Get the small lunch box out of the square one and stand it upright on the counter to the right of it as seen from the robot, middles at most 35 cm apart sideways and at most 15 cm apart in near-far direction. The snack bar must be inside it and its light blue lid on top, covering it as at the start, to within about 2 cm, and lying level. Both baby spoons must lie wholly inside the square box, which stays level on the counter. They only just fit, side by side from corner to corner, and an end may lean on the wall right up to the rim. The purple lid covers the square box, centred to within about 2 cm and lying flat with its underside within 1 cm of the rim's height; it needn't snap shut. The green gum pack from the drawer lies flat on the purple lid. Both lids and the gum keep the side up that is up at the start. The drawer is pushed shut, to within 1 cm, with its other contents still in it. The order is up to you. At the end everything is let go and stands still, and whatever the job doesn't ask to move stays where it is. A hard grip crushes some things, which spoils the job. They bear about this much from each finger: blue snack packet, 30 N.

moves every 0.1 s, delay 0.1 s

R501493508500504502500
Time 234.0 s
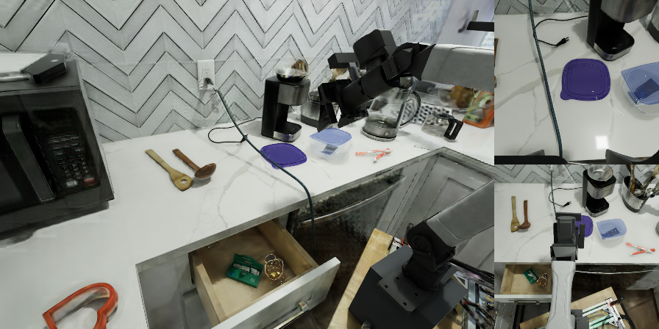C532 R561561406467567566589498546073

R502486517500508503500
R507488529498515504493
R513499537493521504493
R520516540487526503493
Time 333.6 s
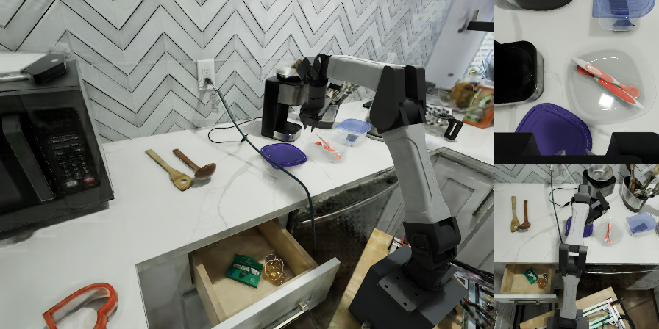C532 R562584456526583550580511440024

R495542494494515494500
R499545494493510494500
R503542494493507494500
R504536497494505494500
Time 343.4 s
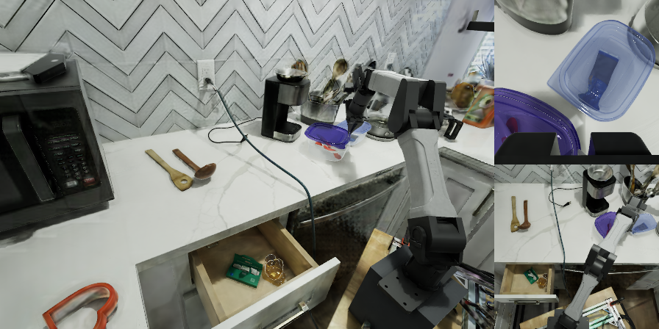C532 R610594475513583554599492488005

R499500500499497501496
R499501499
R499503499499497501496
R499504499499498501496
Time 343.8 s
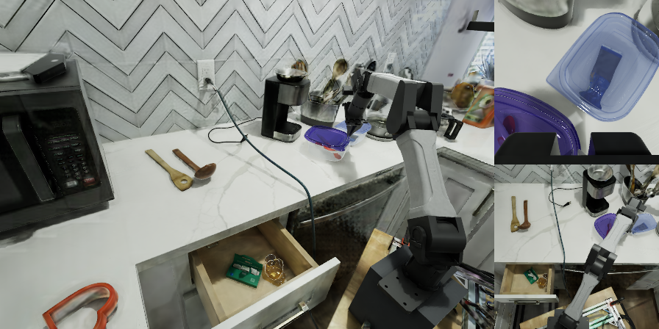C532 R610596475513584553599492489005

R499506499498498501496
R499509499498498501496
R499510499497498501496
R499505499498498501496
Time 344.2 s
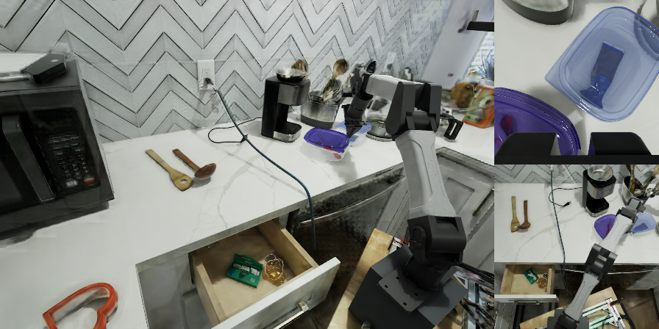C532 R610599475513585551599492489005

hold
R499501498
R499501498
R499501498
R499501498
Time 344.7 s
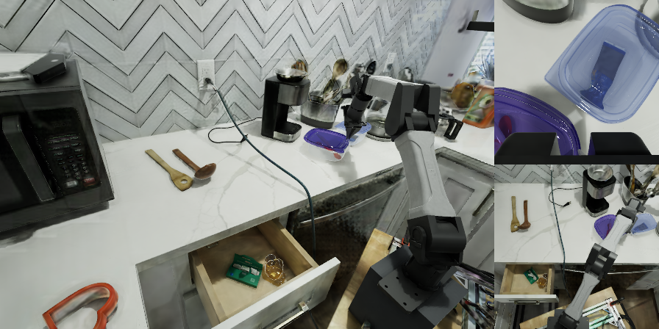C532 R610599475513585551599492490005

R499501498
R500501498
R500501498
R501501498
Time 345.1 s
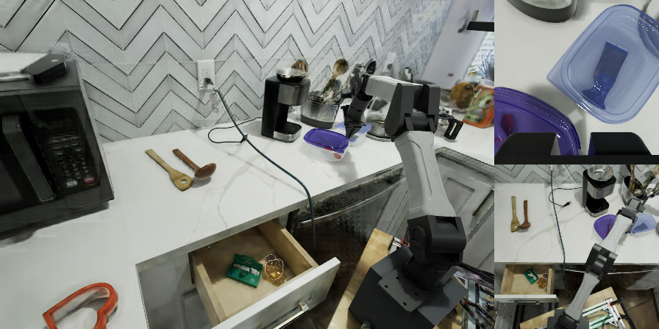C532 R609599475511585551599492491005

R501501498
hold
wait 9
R500479499504500500496
R500457500509500500496
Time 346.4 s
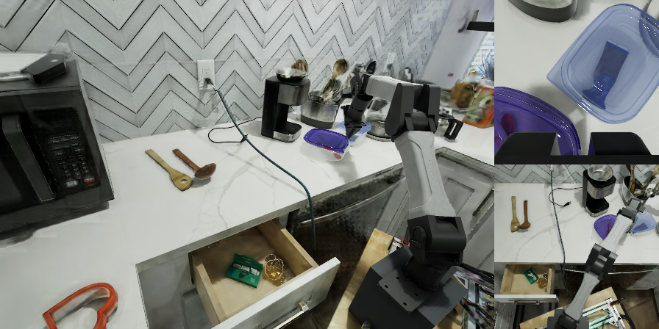C532 R609599475511585551599493491005

R500444500511500500496
R500432501514500500496
R500421504518500500496
R500428507518500500496
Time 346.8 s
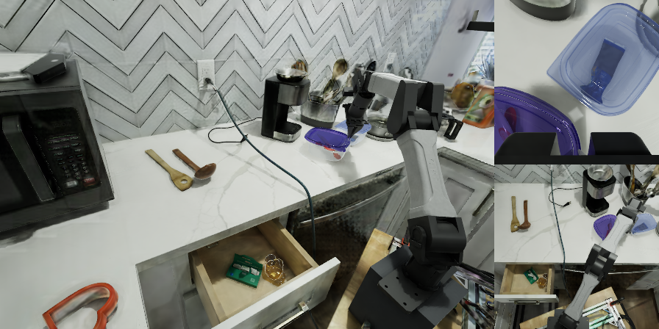C532 R610594473511585552599493491005

R499427506518500500496
R499446505514498499496
R499462505511496499496
R501481505507493499496
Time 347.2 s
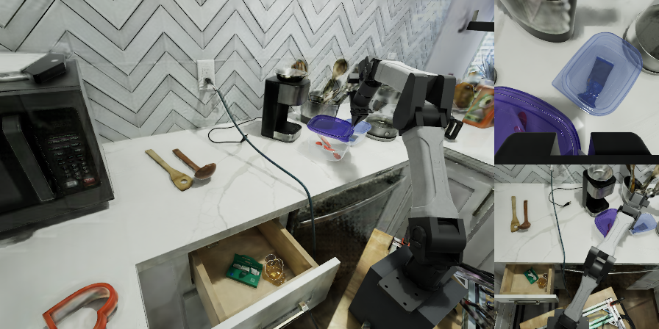C532 R610585473511581557599493491005

R501494505505491499496
R502501508504492499496
R500503512505494500496
R498499516506495500496
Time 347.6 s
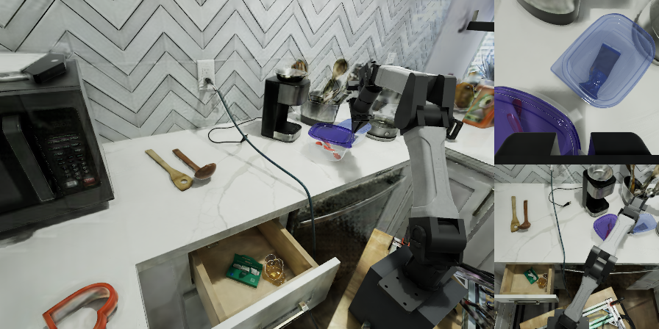C532 R611591469508585552600493497005

R497505517505496500496
R498510516504497500496
R499510516504498500496
R499505516505499500496
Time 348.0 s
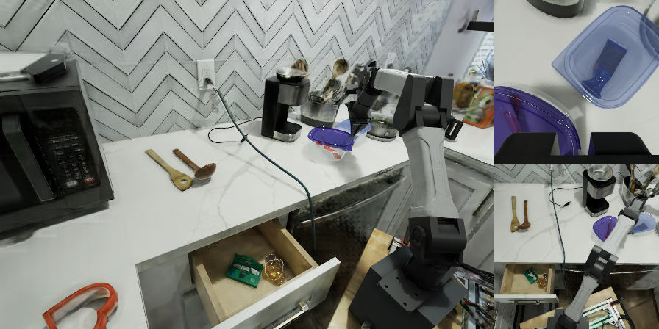C532 R611595469506587550600493500005

R499501516506499500496
R499500516506499500496
R499500516506499500496
R499501516506499500496
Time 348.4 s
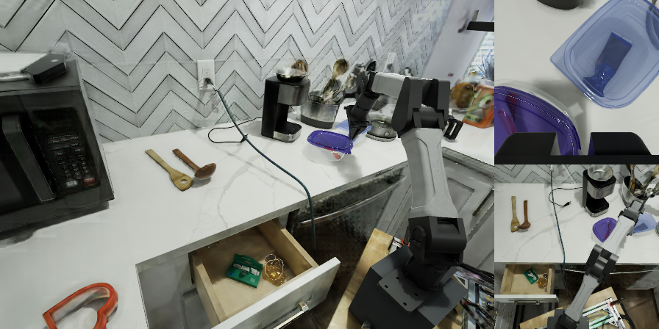C532 R611598469506588547600493500005

R499501516506499500496
R499500516506499500496
R499499516506499500496
R499499516506499499496
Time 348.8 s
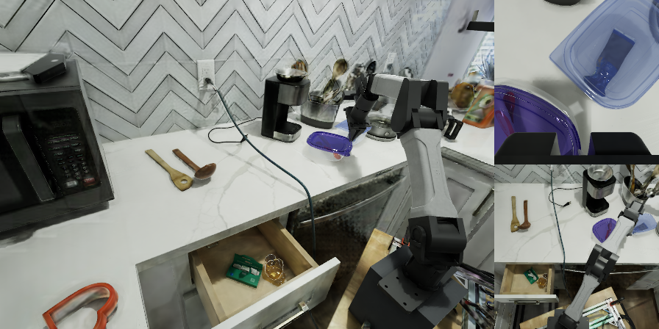C532 R611599469506588547600493500005

R499498516507499499496
R499498516507499499496
R499498516506499499496
R499498515506499500496
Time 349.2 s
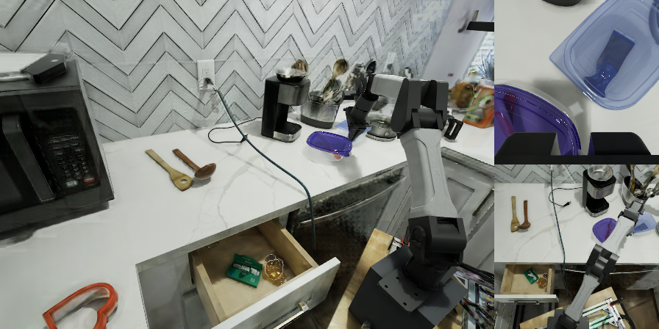C532 R611599470506588548600493501005

R499498513506499500496
R499498512505500500496
R499498507503500500496
R499498503
